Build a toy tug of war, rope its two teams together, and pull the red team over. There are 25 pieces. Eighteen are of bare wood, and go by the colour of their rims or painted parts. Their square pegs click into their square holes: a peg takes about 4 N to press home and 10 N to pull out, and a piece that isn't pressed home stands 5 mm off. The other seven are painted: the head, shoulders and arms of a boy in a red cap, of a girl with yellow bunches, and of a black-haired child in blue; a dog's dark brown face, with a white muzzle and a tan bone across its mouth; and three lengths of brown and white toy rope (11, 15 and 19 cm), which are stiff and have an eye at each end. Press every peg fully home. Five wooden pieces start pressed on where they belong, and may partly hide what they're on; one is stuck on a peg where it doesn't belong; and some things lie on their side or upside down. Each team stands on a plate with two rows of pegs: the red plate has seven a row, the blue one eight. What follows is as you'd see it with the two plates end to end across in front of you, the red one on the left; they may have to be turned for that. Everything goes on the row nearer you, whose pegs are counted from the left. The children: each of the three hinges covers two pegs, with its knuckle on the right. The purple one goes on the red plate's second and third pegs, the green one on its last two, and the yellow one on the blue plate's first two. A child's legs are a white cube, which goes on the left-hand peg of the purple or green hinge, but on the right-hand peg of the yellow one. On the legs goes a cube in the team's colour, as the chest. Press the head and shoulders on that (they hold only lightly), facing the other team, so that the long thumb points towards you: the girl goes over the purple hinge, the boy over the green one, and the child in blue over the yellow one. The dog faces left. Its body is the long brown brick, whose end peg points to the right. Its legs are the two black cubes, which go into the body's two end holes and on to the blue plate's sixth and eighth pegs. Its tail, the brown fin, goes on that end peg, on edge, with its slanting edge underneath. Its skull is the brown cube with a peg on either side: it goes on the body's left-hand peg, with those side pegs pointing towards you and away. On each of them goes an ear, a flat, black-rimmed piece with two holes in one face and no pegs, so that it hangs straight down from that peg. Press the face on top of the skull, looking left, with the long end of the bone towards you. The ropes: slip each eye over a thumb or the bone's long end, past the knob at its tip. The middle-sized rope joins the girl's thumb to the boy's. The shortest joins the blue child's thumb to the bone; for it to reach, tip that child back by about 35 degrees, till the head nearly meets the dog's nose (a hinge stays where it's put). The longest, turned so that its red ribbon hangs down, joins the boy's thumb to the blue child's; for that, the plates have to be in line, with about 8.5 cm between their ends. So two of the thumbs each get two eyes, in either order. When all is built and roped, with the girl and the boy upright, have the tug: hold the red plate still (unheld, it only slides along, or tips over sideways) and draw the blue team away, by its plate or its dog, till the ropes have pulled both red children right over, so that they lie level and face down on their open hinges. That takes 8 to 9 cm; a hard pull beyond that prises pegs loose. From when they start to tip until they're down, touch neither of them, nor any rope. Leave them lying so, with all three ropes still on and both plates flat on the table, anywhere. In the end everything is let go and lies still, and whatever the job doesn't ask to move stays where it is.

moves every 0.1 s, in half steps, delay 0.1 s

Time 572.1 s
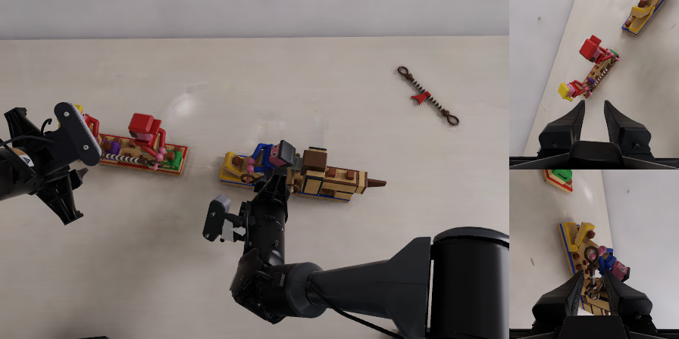C562 R505650325507546588524413543034 L430630322505582557544550425033

R504496501
R504496501
R506480498502500495500
R507464495502500493500
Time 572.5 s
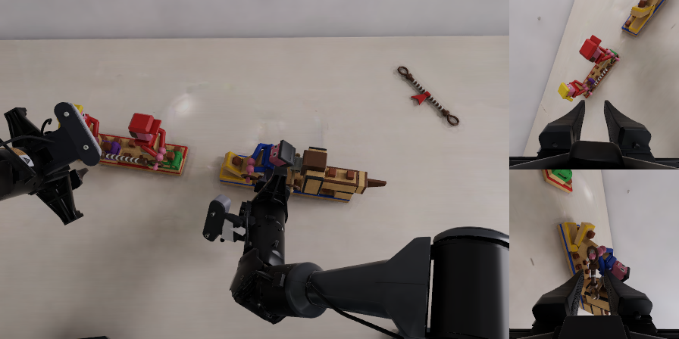C562 R505650325507546589523413543034 L430630322505582557544550425033

R505446490502498493500
R501432485
R492420496501498496500
R482412508500496494500
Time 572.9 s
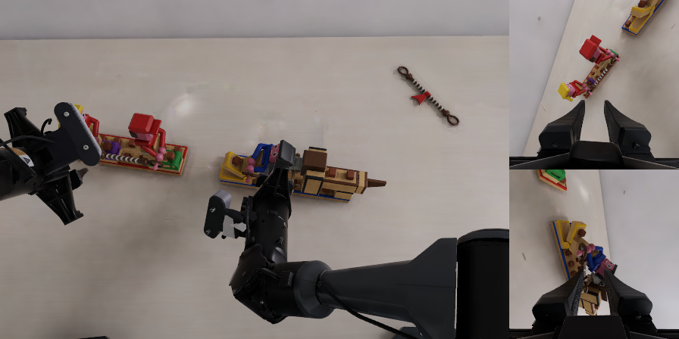C562 R505641325509545589520412543034 L430630322505582557544550425033

R476398527499496496500
R475388538500498500500
R487394547499502504500
R494404544
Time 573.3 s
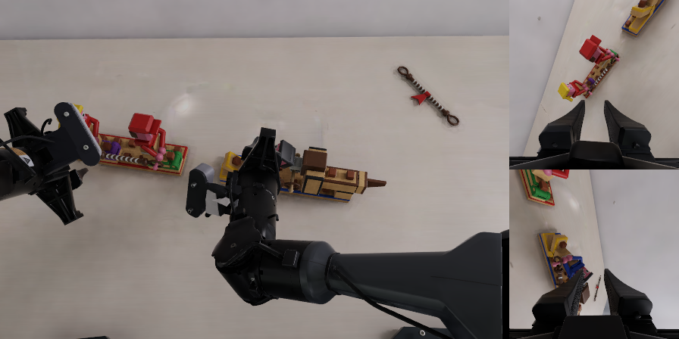C562 R500625330507545589519412543034 L430630322505582557544550425033

R512430547494506502500
R525450548492508501500
R552480558481516500500
R572502566473522501500
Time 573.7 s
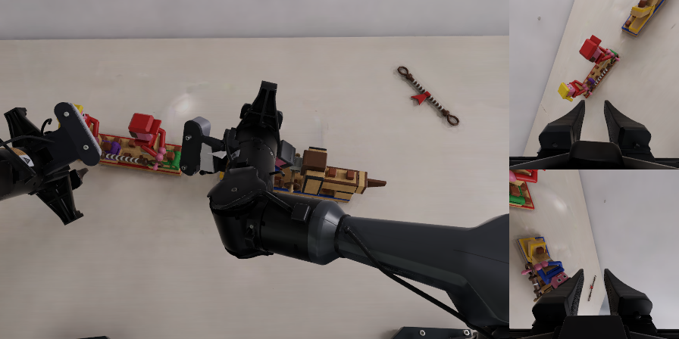C562 R503617339512549586521414546034 L430630322505582557544550425033

R597524579461526505500
R612540584454530507500
R623548587451530517500
R627546587452528525500
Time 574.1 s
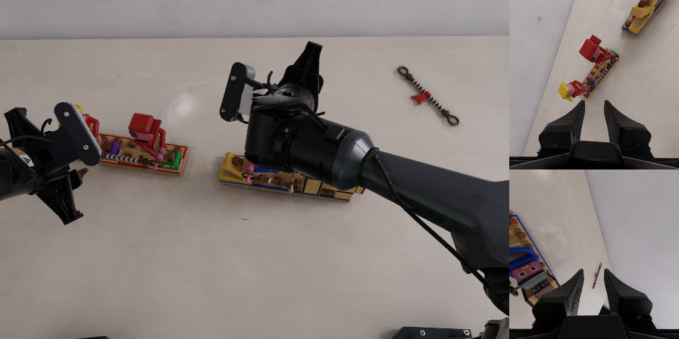C562 R523622353527568568535427559034 L430630322505582557544550425033

R627534587460524537500
R627524587468522543500
R629508586479518550500
R629494586488516551500
